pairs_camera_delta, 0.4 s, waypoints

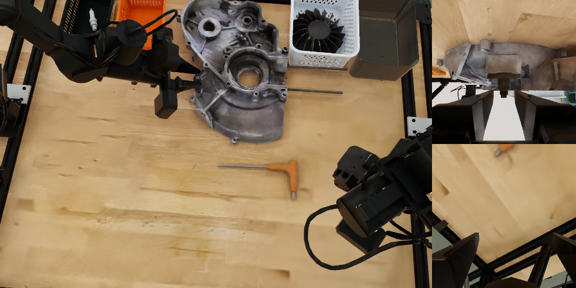R 264 103 682, 5 35 93, 64 -73 25, 80. L -44 -142 870, 87 8 48, -9 -94 32, 27. Camera 849, 1 -32 -95

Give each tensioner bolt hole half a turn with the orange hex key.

R: position x=+26 y=+24 z=-12 rotation rx=-3.6 ry=+4.7 rz=-0.5 | L: position x=-1 y=-1 z=-3 rotation rx=+0.8 ry=+7.9 rz=-2.8 grip=-1
